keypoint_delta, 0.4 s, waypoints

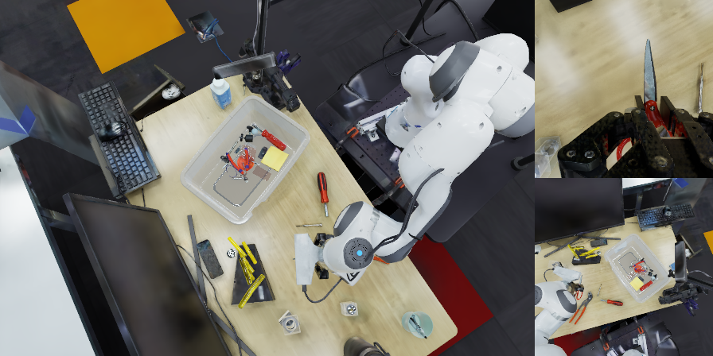R 148 1143 76, -15 99 4, -2 -4 100, 24. Camera 1252, 0 96 28, 100 0 0

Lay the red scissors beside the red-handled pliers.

R528549453505500523504502475
